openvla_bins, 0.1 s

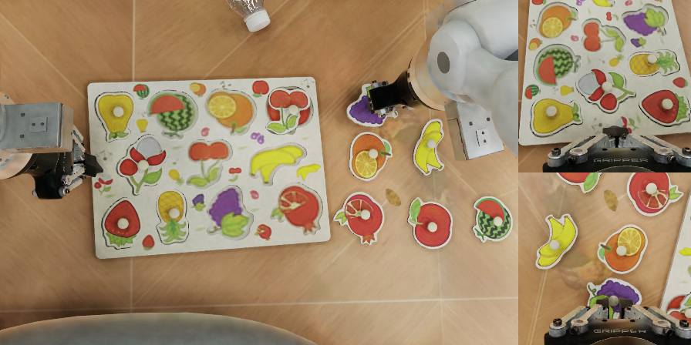R 151 -84 871, -19 8 98, -95 24 -20, 11. L -194 -3 817, 25 14 96, 1 99 -15, 0. Camera 846, 18 -15 -97

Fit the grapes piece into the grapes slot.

118 137 124 120 134 155 18 128 128 128 128 128 128 0
